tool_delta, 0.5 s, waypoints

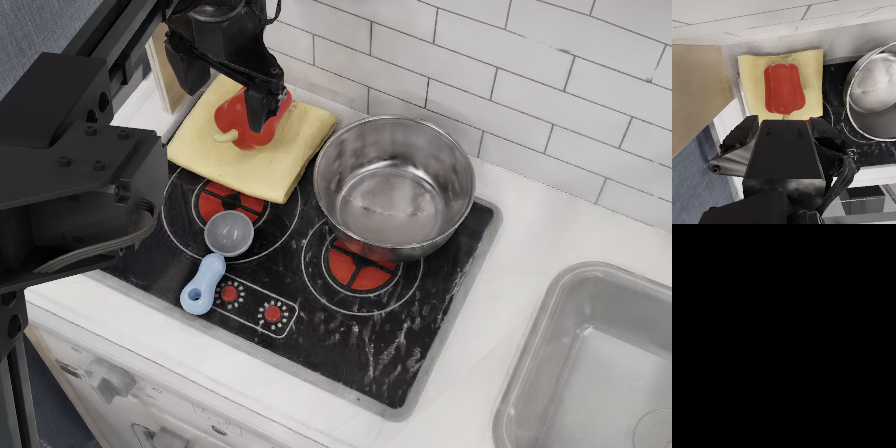R -79 530 432, -1 100 0, 82 1 -57, 55. Camera 616, 0 86 52, 100 0 0

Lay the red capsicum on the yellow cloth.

done
